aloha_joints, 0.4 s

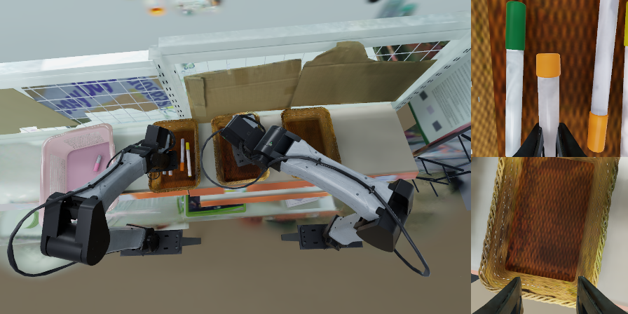R joints 53 94 86 -60 14 34, 261 -33 202, 41 14 -90, 28 -96 -2, 40. L joints -13 87 45 -34 -4 -16, 283 257 44, 25 1 -97, 7 -100 1, 11. Camera 1 -6 846, 35 1 -94, -4 -100 -3
[-0.221, 1.511, 0.786, -0.596, -0.066, -0.279, 0.12, 0.919, 1.643, 1.509, -1.055, 0.241, 0.597, 0.40]

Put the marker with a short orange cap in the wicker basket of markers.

[-0.239, 1.537, 0.724, -0.529, -0.072, -0.294, 0.00, 0.919, 1.643, 1.509, -1.055, 0.241, 0.597, 0.41]
